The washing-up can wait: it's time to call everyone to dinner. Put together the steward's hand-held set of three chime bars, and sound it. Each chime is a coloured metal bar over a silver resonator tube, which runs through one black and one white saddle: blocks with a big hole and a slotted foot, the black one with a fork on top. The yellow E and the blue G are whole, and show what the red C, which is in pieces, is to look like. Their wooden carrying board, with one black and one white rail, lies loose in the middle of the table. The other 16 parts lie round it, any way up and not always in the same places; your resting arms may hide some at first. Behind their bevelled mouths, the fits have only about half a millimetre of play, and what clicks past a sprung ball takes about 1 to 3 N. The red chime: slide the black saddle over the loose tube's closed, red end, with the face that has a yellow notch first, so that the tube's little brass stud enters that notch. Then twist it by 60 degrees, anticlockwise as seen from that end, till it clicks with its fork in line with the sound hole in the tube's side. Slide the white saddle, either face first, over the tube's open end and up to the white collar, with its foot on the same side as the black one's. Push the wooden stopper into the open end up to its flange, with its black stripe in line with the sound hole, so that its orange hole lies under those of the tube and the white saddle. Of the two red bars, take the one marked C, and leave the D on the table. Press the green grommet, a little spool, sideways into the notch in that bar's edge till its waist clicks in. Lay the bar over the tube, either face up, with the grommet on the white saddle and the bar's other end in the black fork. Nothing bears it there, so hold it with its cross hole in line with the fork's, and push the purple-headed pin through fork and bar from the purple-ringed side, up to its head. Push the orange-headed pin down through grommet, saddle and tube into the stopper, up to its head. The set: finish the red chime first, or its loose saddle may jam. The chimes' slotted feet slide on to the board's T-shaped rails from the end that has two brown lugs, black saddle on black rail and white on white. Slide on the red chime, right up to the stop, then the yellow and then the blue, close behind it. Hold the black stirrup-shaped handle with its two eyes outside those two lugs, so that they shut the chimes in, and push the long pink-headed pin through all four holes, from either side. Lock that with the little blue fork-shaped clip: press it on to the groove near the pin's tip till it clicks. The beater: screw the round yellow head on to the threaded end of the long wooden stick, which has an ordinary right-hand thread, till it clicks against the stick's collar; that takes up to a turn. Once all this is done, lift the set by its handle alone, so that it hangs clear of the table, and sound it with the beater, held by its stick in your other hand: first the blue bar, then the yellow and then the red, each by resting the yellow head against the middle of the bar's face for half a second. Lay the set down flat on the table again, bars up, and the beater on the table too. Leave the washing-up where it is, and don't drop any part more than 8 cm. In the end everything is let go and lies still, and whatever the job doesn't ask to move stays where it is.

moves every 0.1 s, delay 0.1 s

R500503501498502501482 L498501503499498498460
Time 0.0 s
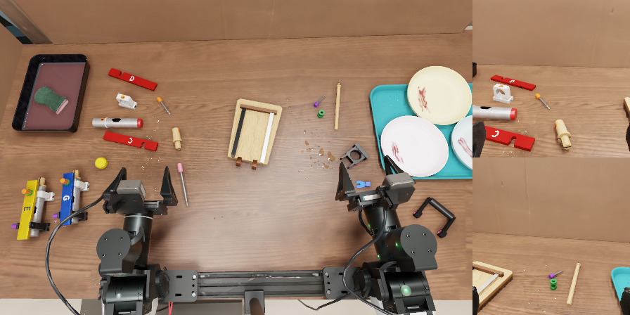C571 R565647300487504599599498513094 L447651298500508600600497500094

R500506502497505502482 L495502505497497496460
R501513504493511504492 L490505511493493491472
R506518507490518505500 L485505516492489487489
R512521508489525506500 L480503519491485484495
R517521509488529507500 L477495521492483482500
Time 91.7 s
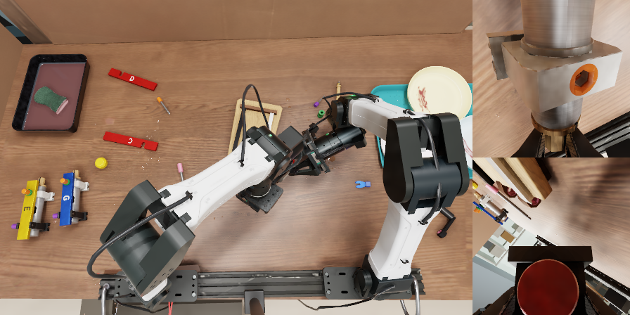C571 R527680306417544466555561442042 L507677281497597476579488439014

L501501502
L501500502
L501501502
L501501502
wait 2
R499500499 L501500501501500500529
R500500500 L500500500500501500529
L500500500500501500521
L498500497
R500501498499501498490 L497495497
R500501495497502496490 L497490497
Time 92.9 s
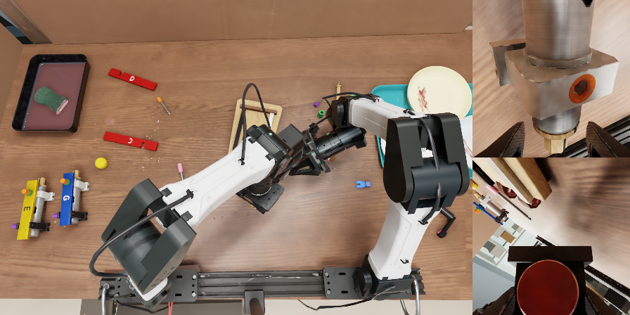C571 R527680306417544466555561442042 L508677282497597477578488439042

R500502487493505491490 L498480501
R501502478489507486490 L499471503
R502498473487509482490 L497468503
R503497472486511480490 L494469500
R504499471484512478490 L483477492
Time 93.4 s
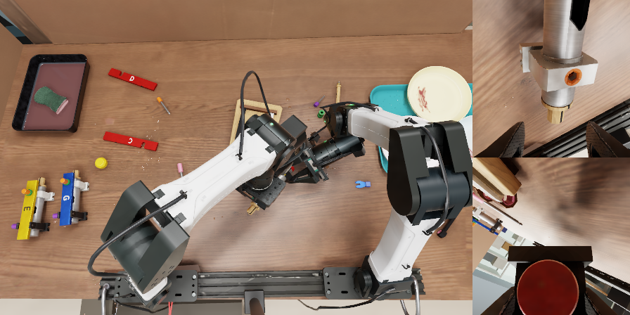C571 R526681300420550467557550434042 L507670283496597476578488439042

R505502470483512477490 L475482487
R506503473484512477490 L466487479
R506504477486511479490 L462495474
R506504481489510482490 L465500475
R506503488493508487490 L476501482
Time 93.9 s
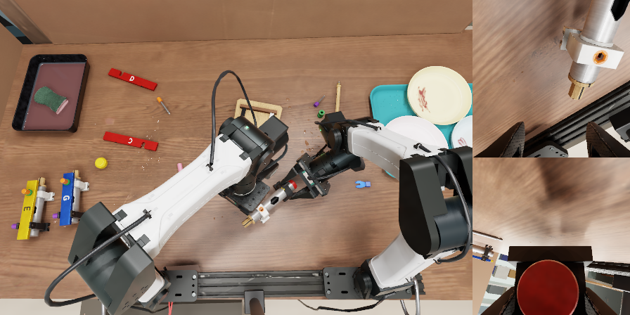C571 R526681290429561466557522421042 L498664279497597477578488439042

R506505486493507487490 L480502485499500501500
R506506485493507486490 L481502485
R505505485494506487490 L482502485
R505507490496506489490 L487500489
R505509494499505492490 L491500491
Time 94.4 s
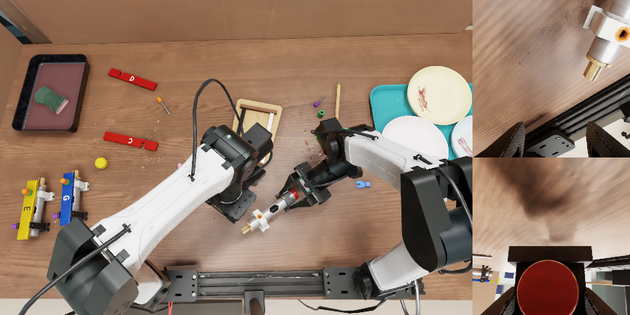C571 R527683284435566463553506416042 L492665275497597476579488440042

R505510494499503493490 L493501492
R505509494499502494490 L493501491
R504506495500502495490 L493501491
R504508496500501496490 L495500494
R504510496500501496490 L498500496
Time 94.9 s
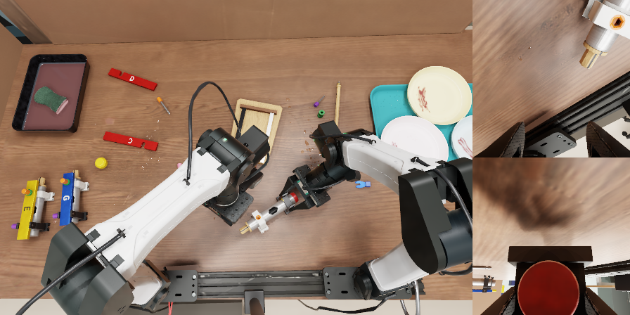C571 R527686283437568464551502414042 L490665274497597476579488439042

R504509497501501496490 L499501498
R505508495500501496490 L499501498
R505507495499501496490
R505506496499500496490
R504505496500500497490
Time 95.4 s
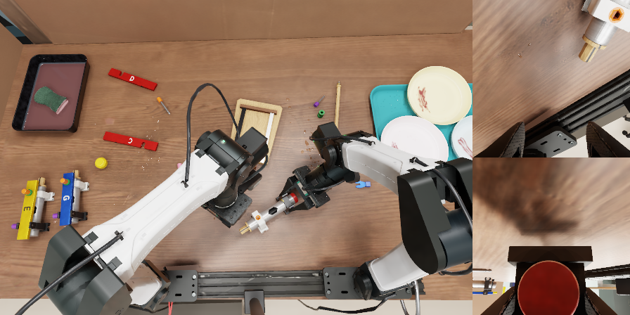C571 R527687283437569465550502414042 L490665273496597476579488439042

R504505497500500497490
R504505497
R503503498
R501501499
hold
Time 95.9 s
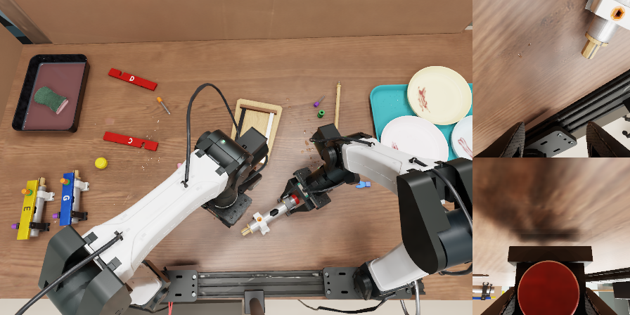C571 R528688282438570464550500414042 L490665273496597476579488439042

hold
hold
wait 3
R500501500
R499503500
R498503499
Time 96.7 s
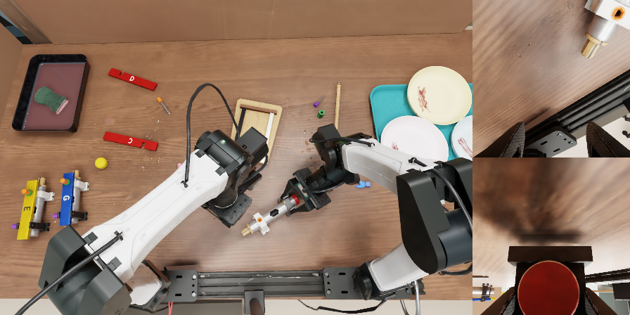C571 R528688283439571465550501414042 L490665273496597476579488439042

R498503498
R497503497
R497502497
R498501498
hold
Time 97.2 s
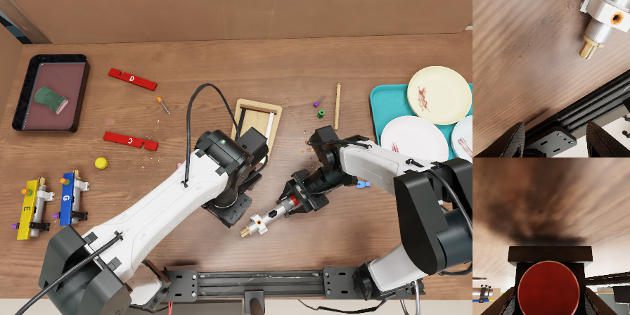C571 R527689282439571465551501414042 L490665273496597476579488439042

hold
hold
R500500500500500500530
R500500501501500500530 L501500500501501499500
R500500501501499500524
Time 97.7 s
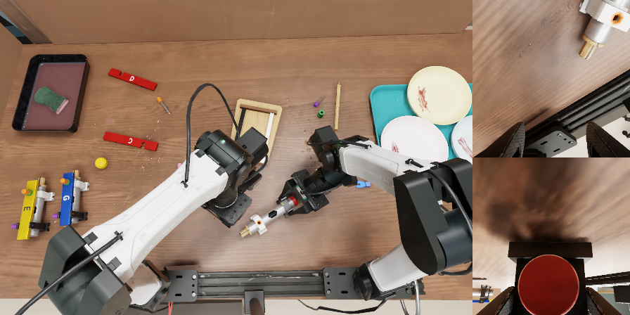C571 R527689282439571465551500414058 L490665273496597476579488439042

R501500500
R504495502500500500500 L497501503501498501517
R507491504 L494502506502495502517
R513481508 L488504512506489504509
R517472516503500500500 L482505517509484505500
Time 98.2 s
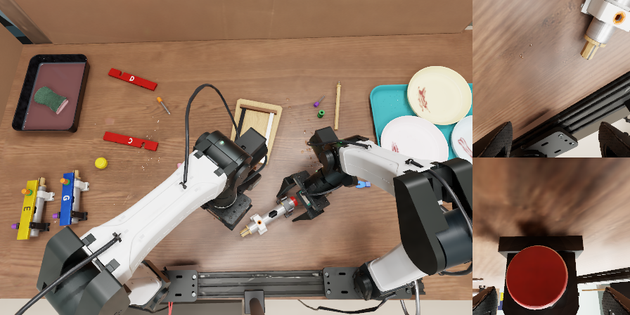C571 R528689280440570462551496414070 L489665274497597478579489440058

R518469528508500500500 L477505521511479506500
R519471533510500498500 L475506523512477507500
R520480538510502493500 L474506524512476508500
R522486543510503489500 L473506523512475508500
R523491547509505485500 L475506521511476507500
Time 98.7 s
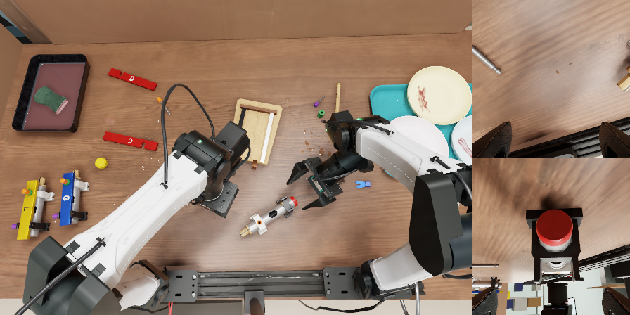C571 R533679288439572465548498412070 L481668282495599491592501460059

R525495548507507483500 L477505519511478507500
R524499543504508483500 L480504517509481506500
R526501542503509482469 L480503516509482506500
R527500543503510481469 L480503516509482506500
R528499546503511480486 L480503516509482506500
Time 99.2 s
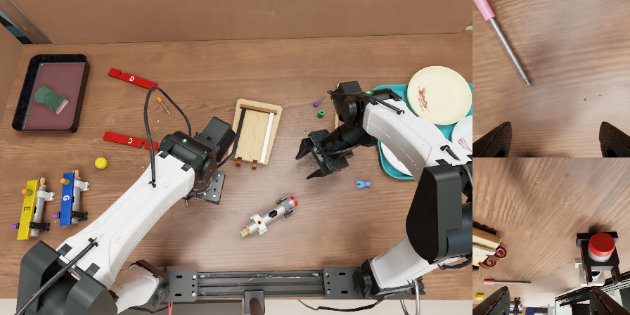C571 R538675305449583477541500409047 L474670289490599502598510483059

R524500533502508485500 L485502511506486504500
R525501533502508485500 L485503511506486504500
R526500536502509483500 L483503513507485504500
R528498545504510481500 L481504515508483505500
R525499533503509485500 L485503511506487505500
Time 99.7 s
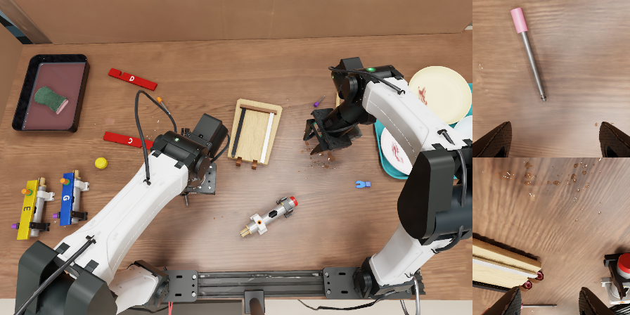C571 R543674319461591485533499406040 L469671294485598509599515500059

R526500533503509485500 L485503511506487505500
R528499537502510483500 L483504513507485505500
R530498546504511481500 L480505515508483505500
R527500533503509485500 L484505510505487505500
R528500532503509484500 L483506509505486505500
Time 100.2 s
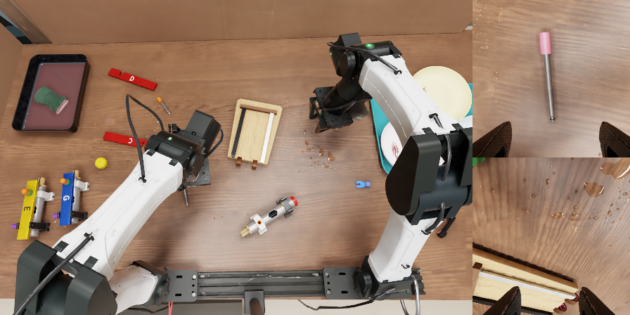C571 R548672333474596493524499403040 L464672299480597516597518516059

R529499536503509483500 L482507512506485506500
R530500544504510481500 L479508513506483506500
R530508540504510482500 L476509516508480507500
R530515537504510482500 L472511518509477508500
R525520525503507486500 L470511520510475508500
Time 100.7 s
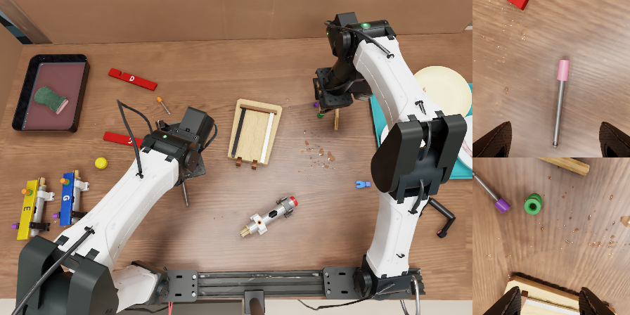C571 R553673347488599499515501401040 L459673305473594522592518535059

R521521516502505489500 L469511520510474508500
R518513509501504492500 L469510519511474508500
R516510504499503493500 L469510520511474509500
R515510502499503494500 L469509520511474509500
R514509502499502494500 L469508521512474509500
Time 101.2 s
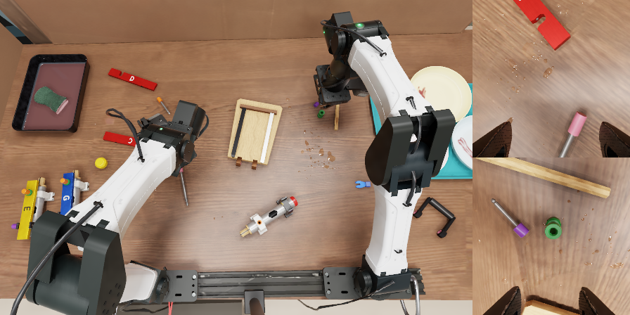C571 R555676352495600502512503401040 L449677313459588525576518562059

R514508502499502495500 L470505525514474508500
R514508501498502495500 L470502527516474508500
R512507501498502496500 L471499530517474508500
R509504502499501497500 L471498530517474508500
R506499503 L471499531517474508500
